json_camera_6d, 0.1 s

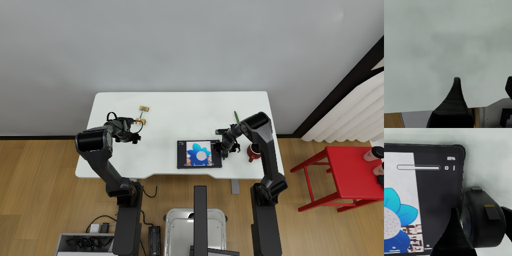R 185 128 1241, 1 43 90, 100 -3 0, 55. L -324 65 1141, 0 31 95, 99 10 -3, 60. Camera 1196, 0 -46 -89
{"right": {"position": [0.185, 0.128, 1.241], "rotation": [-0.024, -0.903, 0.430, 1.000, -0.026, 0.002], "gripper": 0.055}, "left": {"position": [-0.324, 0.065, 1.141], "rotation": [0.100, -0.944, 0.313, 0.995, 0.097, -0.027], "gripper": 0.060}}

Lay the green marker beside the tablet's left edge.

{"right": {"position": [0.185, 0.118, 1.222], "rotation": [-0.024, -0.902, 0.431, 1.000, -0.026, 0.001], "gripper": 0.055}, "left": {"position": [-0.324, 0.065, 1.141], "rotation": [0.100, -0.944, 0.313, 0.995, 0.096, -0.027], "gripper": 0.060}}
